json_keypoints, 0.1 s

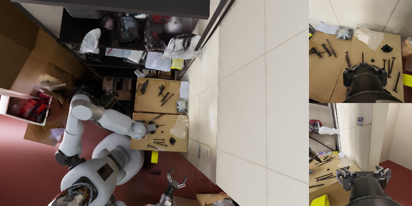R 420 -342 179, 92 27 -29, 28 -96 0, 102. L 503 -11 107, 40 -25 -88, -51 -86 1, 3. Camera 497 26 1415, 8 9 -99, 75 -66 0
{"right": {"points": [310.0, -373.6, 213.4, 403.6, -283.2, 179.1, 437.3, -400.3, 178.8]}, "left": {"points": [455.9, 18.2, 213.2, 497.4, -21.5, 107.2, 509.2, -1.4, 106.9]}}

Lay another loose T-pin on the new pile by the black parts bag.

{"left": {"points": [478.2, 29.7, 210.7, 524.6, -2.0, 104.2, 532.3, 16.5, 104.0]}}
